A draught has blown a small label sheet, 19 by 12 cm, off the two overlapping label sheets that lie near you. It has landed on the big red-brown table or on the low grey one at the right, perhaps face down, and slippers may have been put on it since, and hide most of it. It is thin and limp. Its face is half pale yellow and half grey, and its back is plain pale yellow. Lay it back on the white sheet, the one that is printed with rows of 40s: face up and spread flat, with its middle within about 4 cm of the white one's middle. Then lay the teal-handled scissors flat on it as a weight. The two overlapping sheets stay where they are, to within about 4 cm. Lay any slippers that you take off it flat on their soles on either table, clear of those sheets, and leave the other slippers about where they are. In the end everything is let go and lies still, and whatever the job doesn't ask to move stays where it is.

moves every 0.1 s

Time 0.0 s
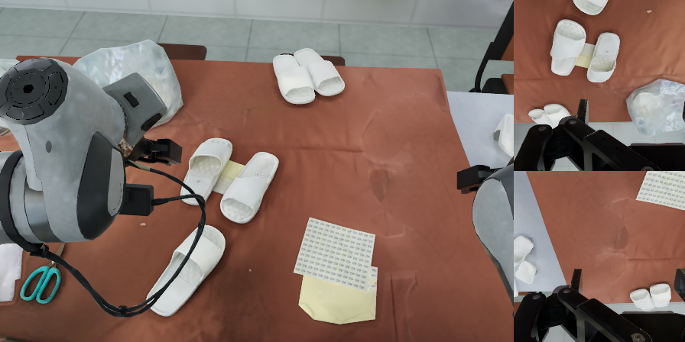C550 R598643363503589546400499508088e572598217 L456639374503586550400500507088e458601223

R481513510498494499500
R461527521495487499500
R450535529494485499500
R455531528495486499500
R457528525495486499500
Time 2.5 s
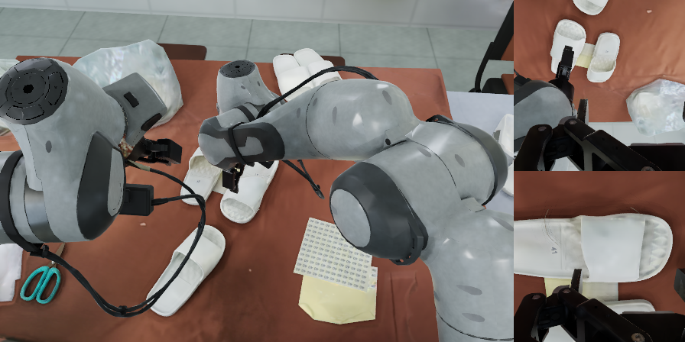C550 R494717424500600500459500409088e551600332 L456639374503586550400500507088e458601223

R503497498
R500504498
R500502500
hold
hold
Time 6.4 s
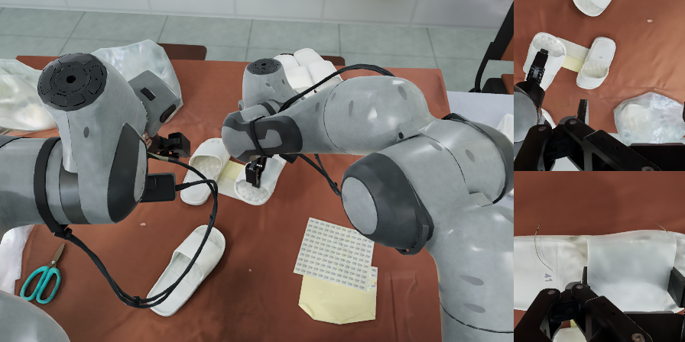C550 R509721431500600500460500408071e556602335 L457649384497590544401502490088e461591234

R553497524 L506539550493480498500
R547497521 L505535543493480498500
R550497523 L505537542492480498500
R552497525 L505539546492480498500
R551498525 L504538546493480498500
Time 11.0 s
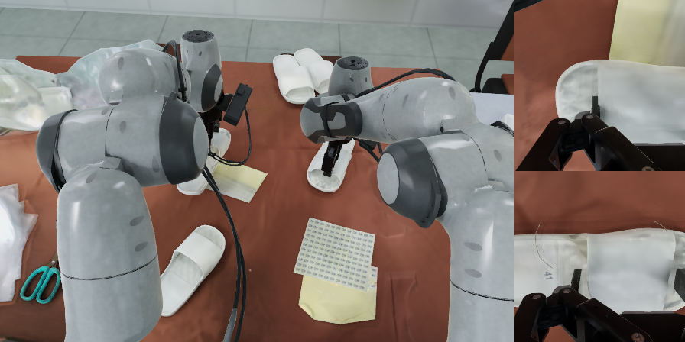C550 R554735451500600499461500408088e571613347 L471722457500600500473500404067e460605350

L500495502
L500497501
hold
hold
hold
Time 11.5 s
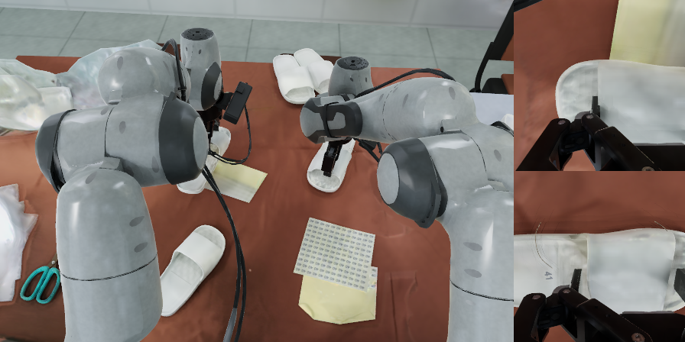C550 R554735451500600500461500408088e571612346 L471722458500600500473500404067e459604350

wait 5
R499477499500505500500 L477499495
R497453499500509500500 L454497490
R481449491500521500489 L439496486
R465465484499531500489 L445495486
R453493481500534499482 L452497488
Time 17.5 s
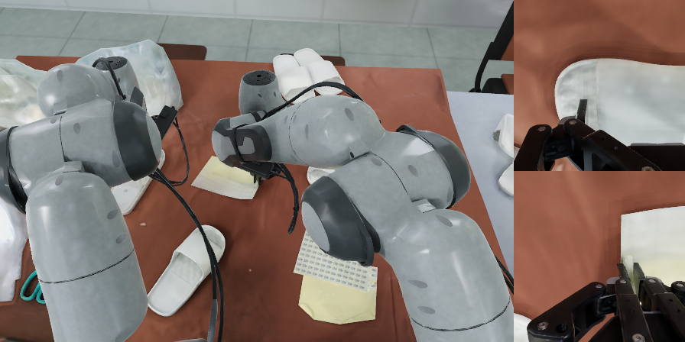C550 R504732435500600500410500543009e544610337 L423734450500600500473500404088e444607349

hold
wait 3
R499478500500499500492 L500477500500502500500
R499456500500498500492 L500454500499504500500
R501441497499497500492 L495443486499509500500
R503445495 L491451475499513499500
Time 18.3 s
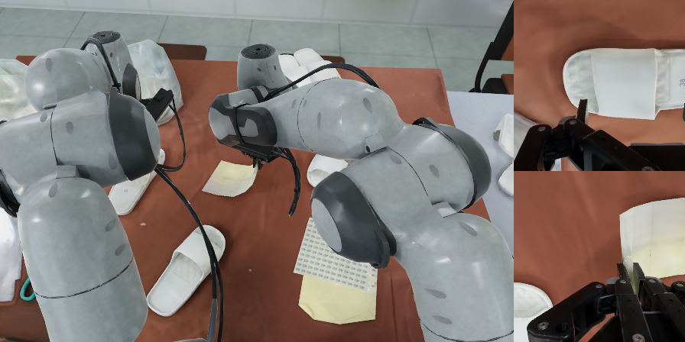C550 R503713435500600500409500541009e547603331 L422716447499600500464499407088e446598342

R505455488500497499492 L481478457500518498500
R507456480500496499492 L477491448500523498500
R511460464500496500492 L475499442501524499500
R516466456500496501492 L476500443501523499500
R519476448500496500492 L477500443500523499500
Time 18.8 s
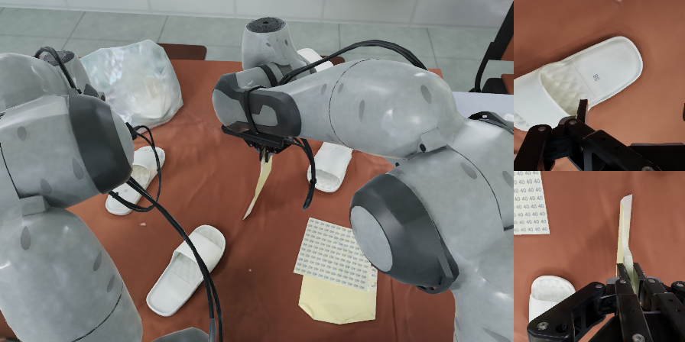C550 R508692419501600499406501535009e555587317 L407712419499600499428499430088e444585324

R519478446500496500492 L476500444501524499500
R522483446501496500492 L475499444501524499500
R526486448501496501492 L476499444501523499500
R534505462 L475499445500523499500
R539520477 L475500445501524499500
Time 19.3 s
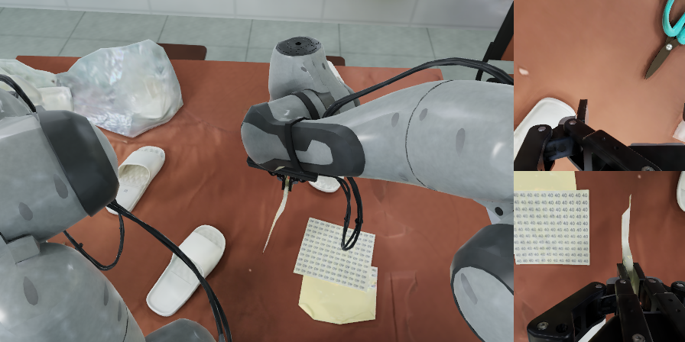C550 R519685395501600499404501529009e568575296 L394711392500600499406499465088e445578310

R541530489 L474500444501524499500
R538527489 L474501443501524500500
R536522488 L479516452500522500500
R537523489 L482531461500520500500
R536525490 L489545481500514500500
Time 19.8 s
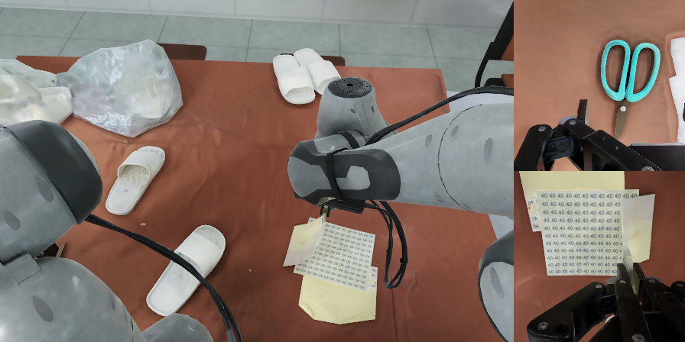C550 R542701388501600499404501530009e573573293 L380720364500600499400500509088e444576304

R534525490 L493547494501508500500
R533526490 L499527503500504500500
R532527491 L499507502
R530529492 L498494501
R529529493 L500497500
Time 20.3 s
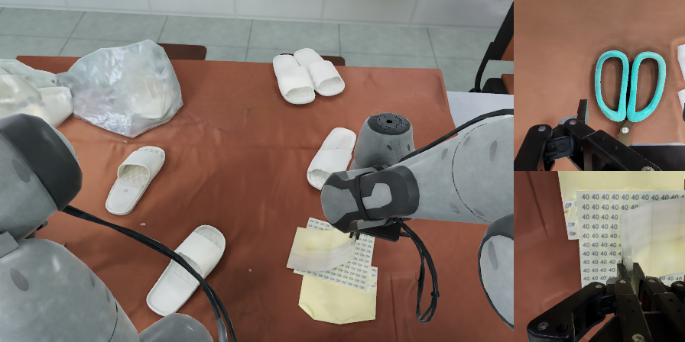C550 R559716383501600499404501529009e575574296 L379729363500600499401500514088e437580309

R526529493
R523529493
R519529494
R517529496
R514526497
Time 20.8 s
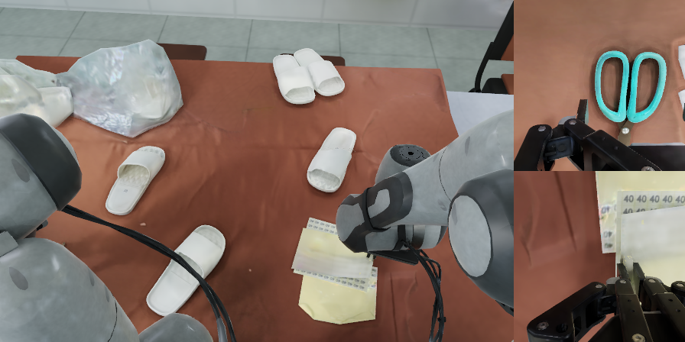C550 R571731379501600499404501529009e573577305 L379729363500600499401500514088e437580309

R511524497
R505513498
R501503500
R498497500
R499499499
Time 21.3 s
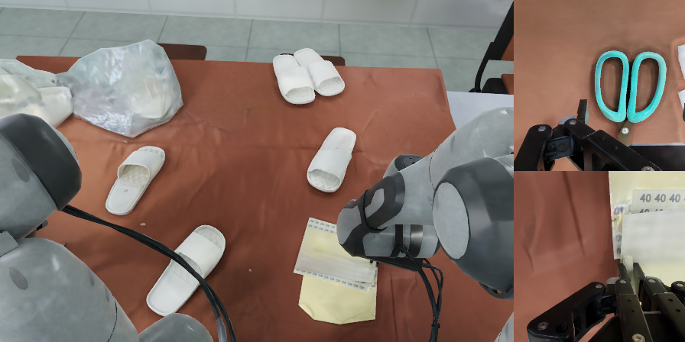C550 R573735379500600500404500529009e571579310 L379729364500600499401500514088e437580309

hold
hold
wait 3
R500500500500500500528 L500517500501502499500
R500500500500500500528 L500533500501505499500
R500500500500500500527 L499534501502503500500
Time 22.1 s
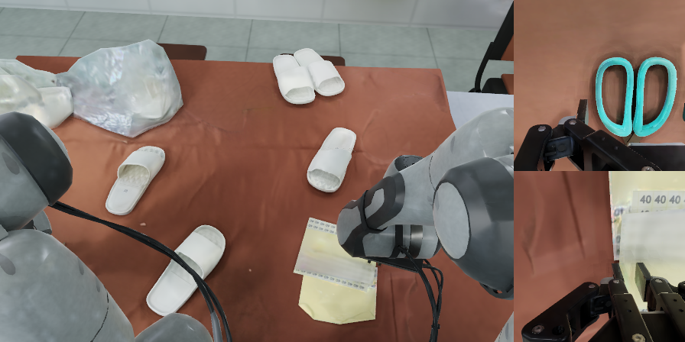C550 R573735379500600500404500529023e572579308 L379738363501600499402501518088e433583313

R500500500500500500517 L498520502
R501476500500500500509 L500502502501500500460
R502453500 L500498501500500499460
R516441496 L501499500500500499460
R531450492 L500499500500500500460
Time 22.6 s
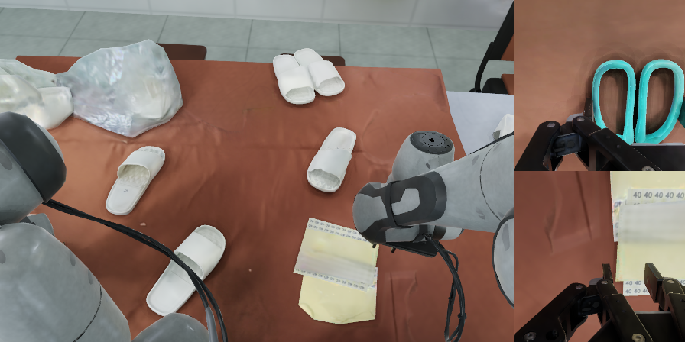C550 R577717379500600500404500529036e579573293 L379741364501600500402501519078e430585314

R550472493 L501488500501500500460
R558483493 L500477500501500500460
R563490492 L501458499
R563490491 L502449499
R562488492 L503446499
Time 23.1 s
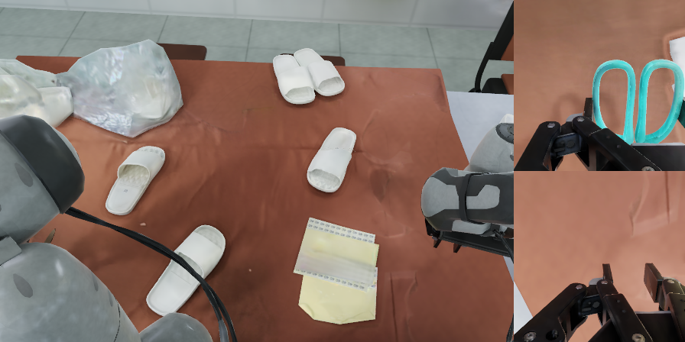C550 R608709374500600500404500529036e587572282 L378723364500600501402500519078e439578307

R563489493 L502448498
R535494496 L501472499
R508499499 L501492499
R493502501 L501506500
L500502501
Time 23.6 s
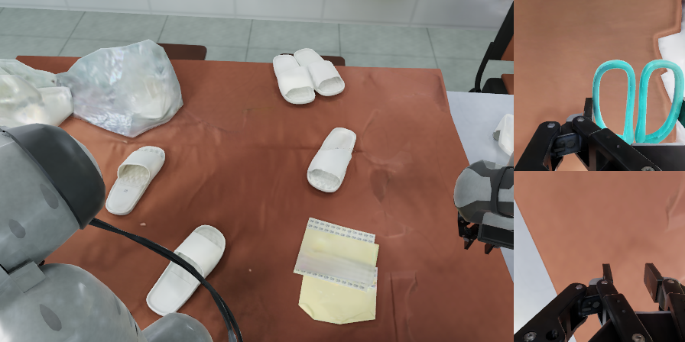C550 R620707372500600500404500529036e589572281 L379713363501600500402501519078e446575301

R503499499 L500498501
hold
hold
hold
hold
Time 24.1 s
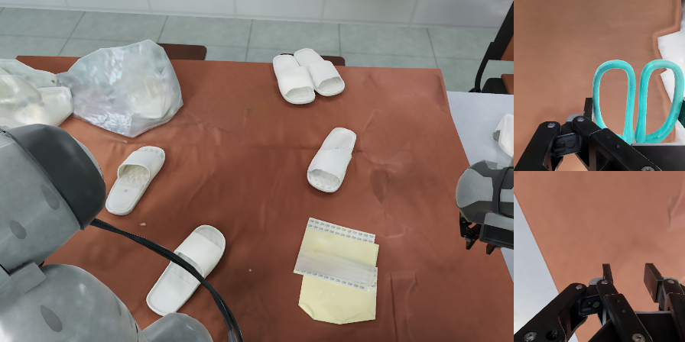C550 R620707372500600500404500529036e589572281 L379713364501600501402500519078e447575300

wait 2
L527500503500493500490
L554500507500487500490
L571499510500486501490
L564499509500486501490
L560501507500486500490
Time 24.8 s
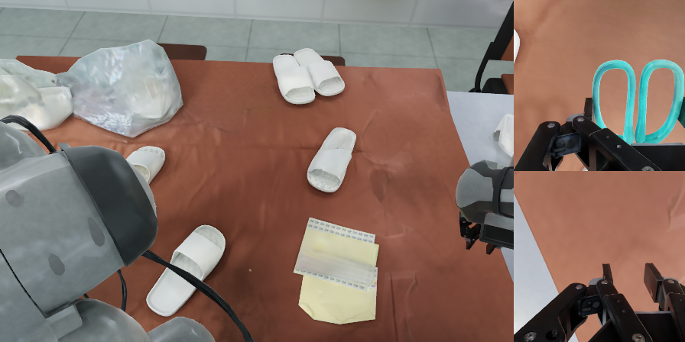C550 R620706372500600500404500529036e589572280 L407713366501600500400501495078e459572293

L562500509500486501490
L564499509500485501490
L563499509500485501490
L562501508500486500490
L562501508500486500490
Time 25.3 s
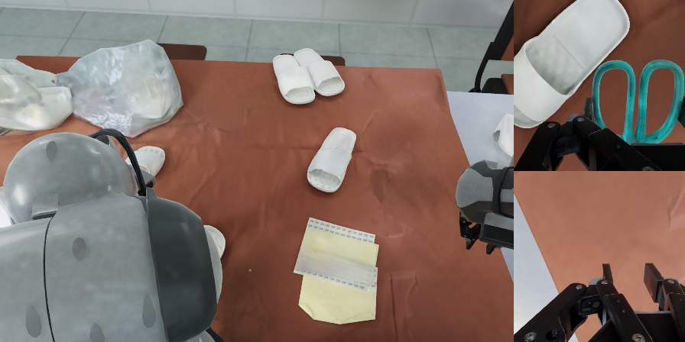C550 R620706372500600500404500529036e589572280 L441713370501600500405501469078e471572285

L562500508500486500490
L562499509500485501490
L563499509500485501490
L563500509500486501490
L562500509500486500490
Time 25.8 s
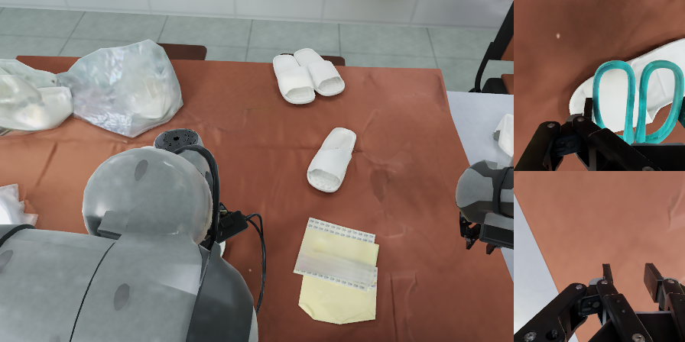C550 R620706372500600500404500529036e589572280 L475712373500600501417500444078e477573282

L562501509500485500490
L563501510499485500490
L563501510499486500490
L562501511500486500490
L562502510500486500490
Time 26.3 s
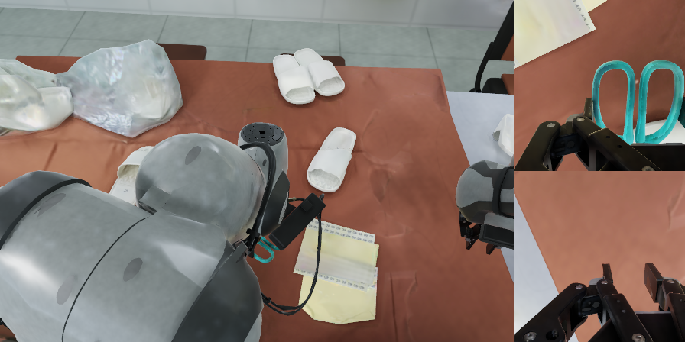C550 R620706372500600500404500529036e589572280 L509712376501600500436500424078e478573291

L562502511500486501490
L562501512500486501490
L562500512500486500490
L562501511500485500490
L561508510500485501490
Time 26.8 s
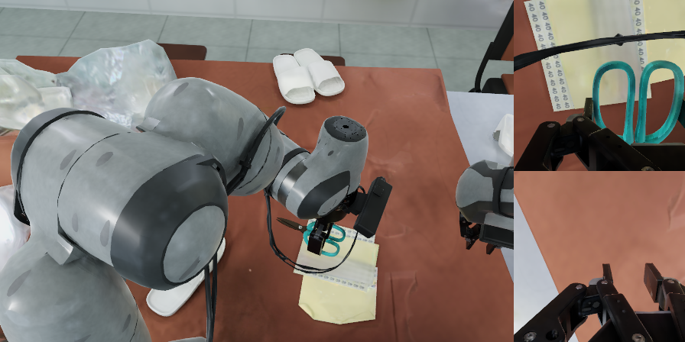C550 R620706372500600500404500529036e589572280 L543713379501600500459500409078e473578314

L560514511500486501490
L545530510500488500490
L530542509500490500490
L513550505501493500490
L507548504501496500490
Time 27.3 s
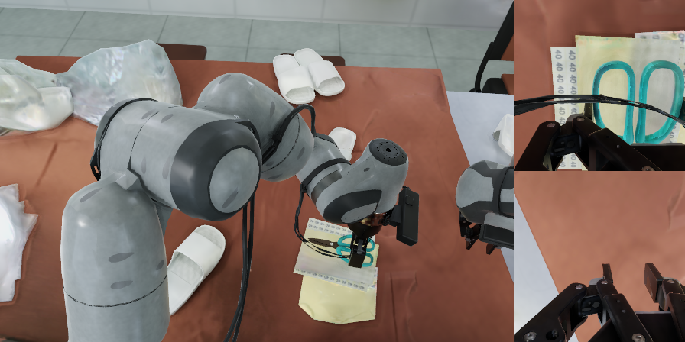C550 R620706372500600500404500529036e589572280 L560732381500600499476499403078e480592336

L502532503
L503518503
L502505503501500499514
L501501501501500499510
L501501501501500499510
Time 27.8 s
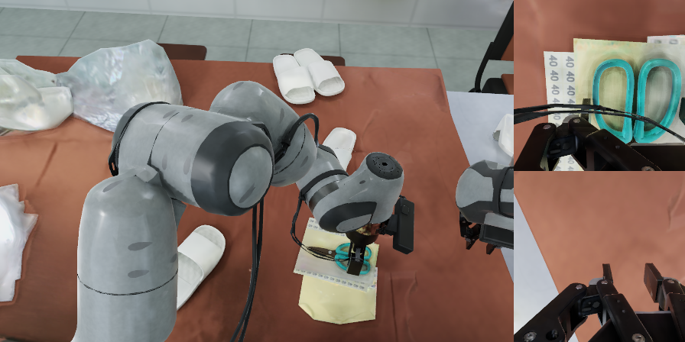C550 R620706372500600500404500529036e589572280 L560739382500600499477499403085e483597340

L501501500500500500505
hold
hold
hold
hold
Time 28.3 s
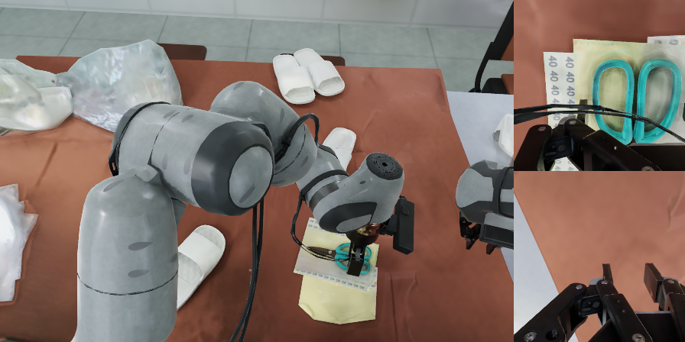C550 R620706372500600500404500529036e589572280 L560739382500600499477499403088e483596340

hold
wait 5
L500482500
L500464500
L495451499
L493454497
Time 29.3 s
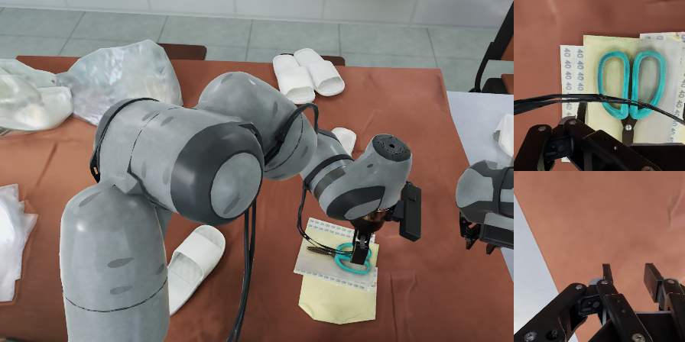C550 R620706372500600500404500529036e589572280 L560725382500600500477500403088e480590333

L490458497
L488458500
L491474499
L497492497
L501505497
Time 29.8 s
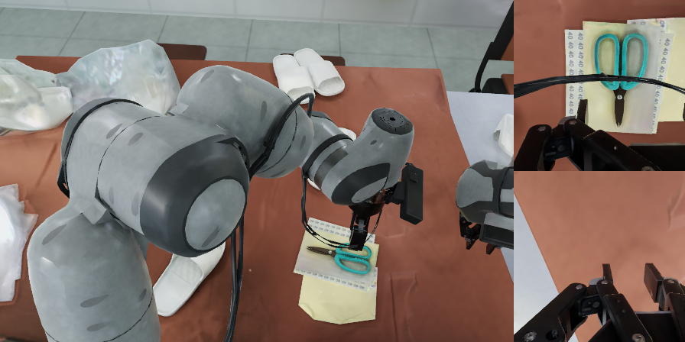C550 R620706372500600500404500529036e589572280 L557712382500600499477499403088e477582322

L500502501
L500499501
hold
hold
hold
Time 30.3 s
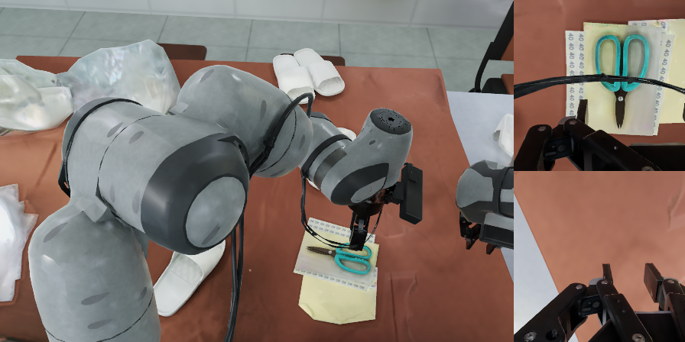C550 R620706372500600500404500529036e589572280 L557712382500600499477499403088e477582323

hold
hold
hold
hold
hold
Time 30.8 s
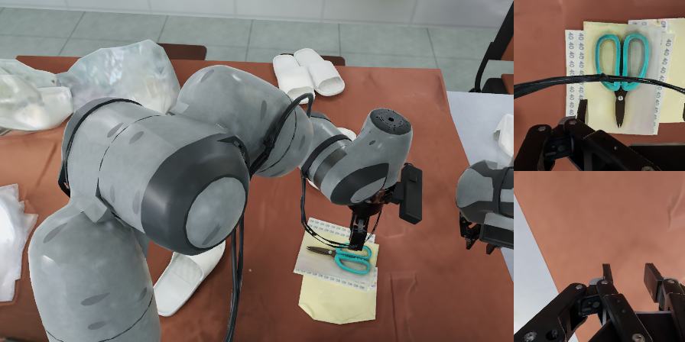C550 R620706372500600500404500529036e589572280 L557712382500600499477499403088e477582323

hold
hold
hold
hold
hold
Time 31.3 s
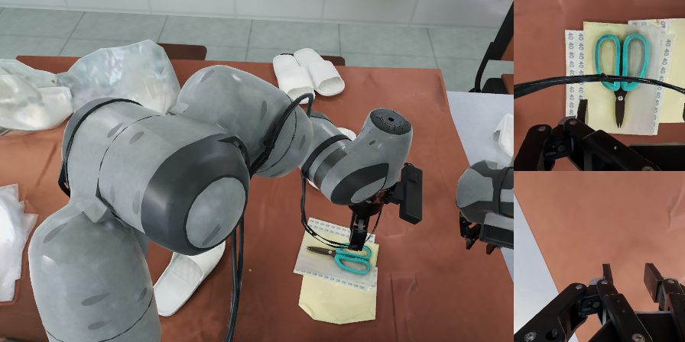C550 R620706372500600500404500529036e589572280 L557712382500600499477499403088e477582323

done
